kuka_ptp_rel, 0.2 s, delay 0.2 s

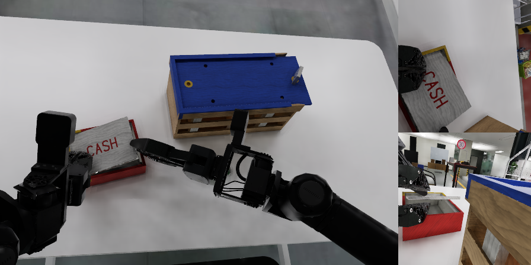R joints -23 -15 53 -85 -100 18 -6, 440 193 79, 44 86 -27, 7 -33 -94, 19. L joints -23 83 -56 -123 88 15 31, 431 307 56, 65 -12 -75, -19 -98 0, 0. Camera 151 209 735, 43 -20 -88, -10 -98 17

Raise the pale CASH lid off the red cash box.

R: PTP_REL {A1 -1.92, A2 -0.36, A3 2.94, A4 0.83, A5 -1.88, A6 -2.25, A7 0.60}
R: GRIP(12.3)
L: PTP_REL {A1 -0.06, A2 -0.09, A3 0.04, A4 0.09, A5 0.01, A6 0.11, A7 -0.02}
